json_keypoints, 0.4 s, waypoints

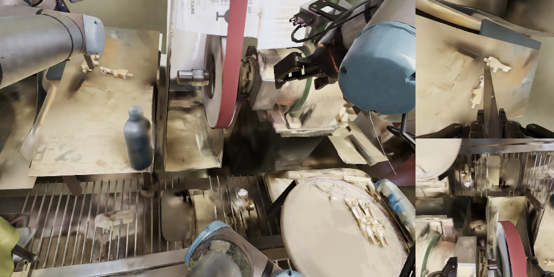R 373 -279 424, 48 2 -88, -2 100 1, 88. L 747 257 282, 60 -13 -79, 80 18 58, 21. Camera -6 5 722, 60 -20 -77, -12 -98 15
{"right": {"points": [315.4, -281.3, 529.3, 373.7, -333.2, 423.5, 372.0, -225.6, 424.5]}, "left": {"points": [675.2, 272.7, 376.3, 763.9, 260.8, 293.6, 731.0, 253.1, 269.8]}}

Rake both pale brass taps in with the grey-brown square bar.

{"left": {"points": [605.8, 300.9, 342.6, 689.1, 282.3, 257.7, 675.5, 289.9, 245.1]}}
